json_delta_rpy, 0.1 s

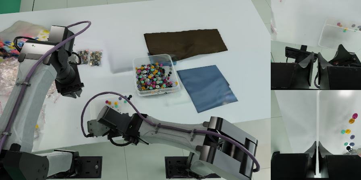R 168 56 324, 28 39 -87, 93 10 35, 2. L 234 203 479, 17 4 -99, 29 -96 1, 9. Camera -22 6 1080, 41 -1 -91, 0 -100 2

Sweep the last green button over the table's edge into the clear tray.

{"right": {"position": {"x": 0.8, "y": -0.9, "z": 0.3}, "rotation": {"roll": -0.1, "pitch": -0.5, "yaw": -0.1}, "grip": 0.00}, "left": {"grip": 0.12}}
